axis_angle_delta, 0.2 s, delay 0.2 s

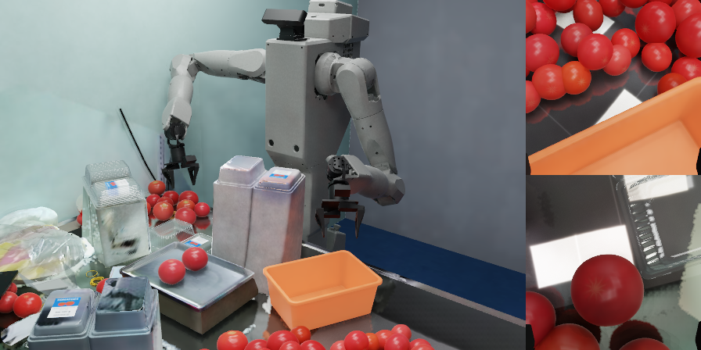R 371 -314 178, 14 33 -93, 97 -24 6, 89. L 501 478 262, 62 46 -64, 60 -80 0, 89. Base. Head 0 54. Camera 1648 1143 913, -73 -60 -34, -64 77 0

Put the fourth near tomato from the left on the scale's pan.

right position: -1.2 -3.0 -2.4; rotation: -0.45 0.32 -0.83 3.0; gripper: 9.0
left position: 0.0 0.0 0.0; rotation: -0.03 -0.92 -0.40 0.1
base: 0.0 0.0 0.0
